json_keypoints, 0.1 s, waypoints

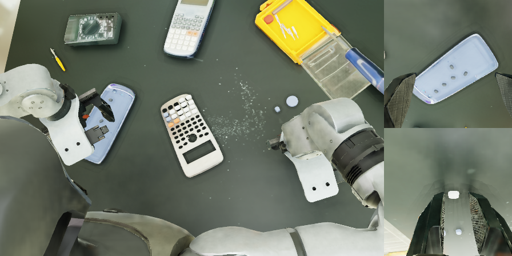R 218 -203 12, 20 9 -98, -37 93 1, 21. L 214 152 90, -1 0 -100, -50 87 1, 79. Camera 10 -214 702, 32 27 -91, 9 -96 -25
{"right": {"points": [194.6, -214.4, 128.8, 226.1, -222.6, 11.4, 210.8, -184.1, 12.0]}, "left": {"points": [215.5, 151.8, 209.6, 189.6, 195.3, 90.0, 239.2, 109.0, 89.3]}}

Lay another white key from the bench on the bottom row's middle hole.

{"right": {"points": [194.9, -213.8, 128.9, 222.6, -213.7, 11.6, 214.3, -193.0, 11.8]}, "left": {"points": [214.8, 151.6, 210.6, 189.3, 195.2, 90.8, 238.7, 108.4, 90.3]}}
